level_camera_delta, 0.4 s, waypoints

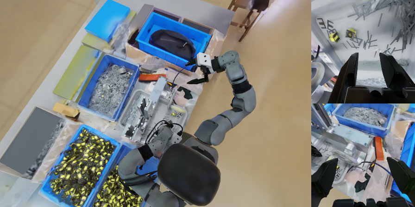R 146 590 302, -81 59 -3, -2 3 100, 82. L 44 781 85, 2 96 26, -64 22 -74, 34. Camera 853, 0 96 27, 100 0 0

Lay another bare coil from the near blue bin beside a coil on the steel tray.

R500500500 L441456414490454475501
